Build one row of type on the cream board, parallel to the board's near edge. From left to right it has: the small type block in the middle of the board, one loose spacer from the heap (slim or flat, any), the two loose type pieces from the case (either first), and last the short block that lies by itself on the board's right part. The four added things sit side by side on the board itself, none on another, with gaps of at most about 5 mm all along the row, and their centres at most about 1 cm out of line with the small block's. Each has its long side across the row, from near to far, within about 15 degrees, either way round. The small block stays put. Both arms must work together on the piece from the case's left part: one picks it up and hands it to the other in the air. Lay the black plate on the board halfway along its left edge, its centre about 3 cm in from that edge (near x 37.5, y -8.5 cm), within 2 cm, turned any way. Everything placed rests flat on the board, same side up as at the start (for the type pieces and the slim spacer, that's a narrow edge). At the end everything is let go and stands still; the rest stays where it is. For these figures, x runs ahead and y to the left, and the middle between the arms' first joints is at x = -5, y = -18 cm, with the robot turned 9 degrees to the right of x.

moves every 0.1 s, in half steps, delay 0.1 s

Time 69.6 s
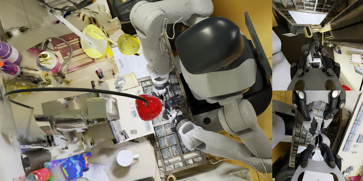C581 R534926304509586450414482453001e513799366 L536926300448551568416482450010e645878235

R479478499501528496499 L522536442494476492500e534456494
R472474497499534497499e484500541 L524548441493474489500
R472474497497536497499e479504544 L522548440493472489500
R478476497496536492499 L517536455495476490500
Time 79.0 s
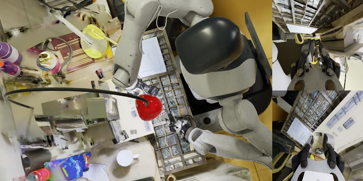C581 R506914314525596487446503416033e508800378 L542936284437559550430485430010e654869237

R503500499501494498500
hold
hold
hold
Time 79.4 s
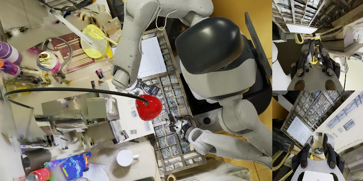C581 R506914314526596490450504413033e508801378 L542936284437559550430485430010e654869237

hold
R498504499500498500500
R497508501
R497514501500498500500
R496516501e503502484
R498516499500498500500e504500480
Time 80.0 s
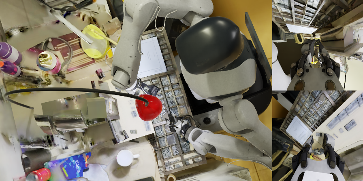C581 R506915314527596490451504413033e507802377 L542936284437559550430485430010e654869237

R495514503
R496512501
R497512501502498501500
R499510502e508496482
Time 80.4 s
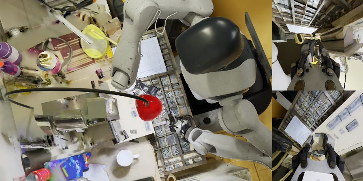C581 R505918314527596490452504412033e507802375 L542936284437559550430485430010e654869237

R500508500e511492480
R497508503
R497504501
hold
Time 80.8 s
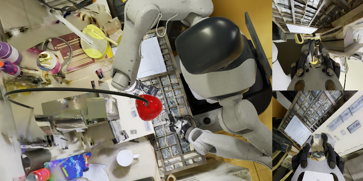C581 R505920314527596491453505412033e508802372 L542936284437559550430485430010e654869237

R499500502499498502494
R499500502499500502494
R497500501500500500488
R497502501500500500488
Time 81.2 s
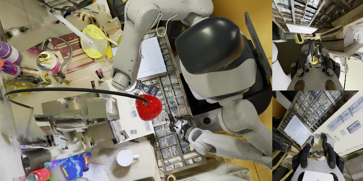C581 R505920314527596490453504412029e508802372 L542936284437559550430485430010e654869237

R500502500500500500488
R500500500500500500488
R500500500500500500494
R502500501500500500494
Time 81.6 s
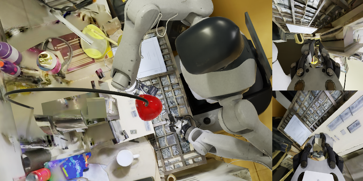C581 R505920314527596490453504412022e508802372 L542936284437559550430485430010e654869237

R500500500500500500494
R500500500500500500504
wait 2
R500496500
R500492500
R496486499500510500500
R490484492500518500500
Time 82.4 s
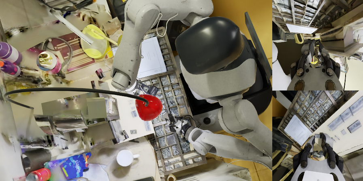C581 R505919314527596490452505412022e509802372 L542936284437559550430485430010e654869237

R482490492499524502500e519482487
R479496489499530504500e518484485
R475498492501532504500
R480500491501534503500
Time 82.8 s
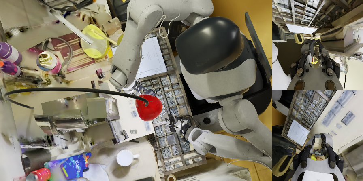C581 R503918313524596485438504422022e511799371 L542936284437559550430485430010e654869237

R478500490499534502500
R480500491499532502500
R478500490502534501500
R480500489502532501500
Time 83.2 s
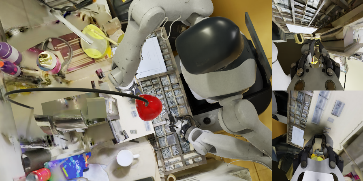C581 R498918310519596479418503443022e513798370 L542936284437559550430485430010e654869237

R485498493499518502500e496502507
R489500494499514502500e492504512
R491500491498520499500
R492502491498518499500
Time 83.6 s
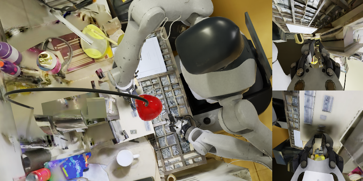C581 R495918309514596476410503457022e512798369 L542936284437559550430485430010e654869237

R494504494499512502500
R496508499500508500500
R499508497500506500500
R499508497
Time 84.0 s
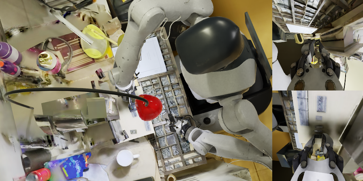C581 R494919308512596475406502465022e512798369 L542936284437559550430485430010e654869237

R501506498
R500504500
hold
hold
